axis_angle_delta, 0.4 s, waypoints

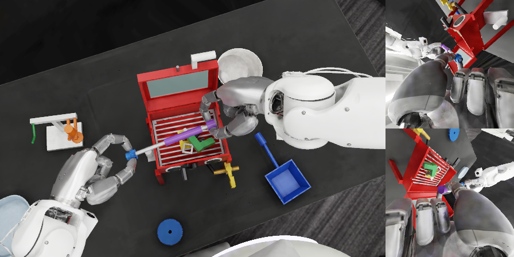R 438 -69 235, -11 52 -84, -97 12 20, 18, tips -48 -82 196, -44 -105 196, -24 -75 100, -4 -78 94, 14 -85 84. L 443 100 223, 5 -89 -45, 100 7 -3, 16, tips -42 85 194, -43 110 195, -22 76 100, -2 78 94, 15 87 84. Camera 225 53 964, 29 -11 -95, -37 -93 0

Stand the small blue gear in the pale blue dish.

right position: 0.0 -1.5 0.1; rotation: -0.70 0.42 0.58 0.1; gripper: 0.1
left position: 0.0 1.4 0.0; rotation: -0.38 -0.56 0.73 0.1; gripper: 0.7; thumb: 0.0 0.0 0.0; index: 0.0 0.0 0.0
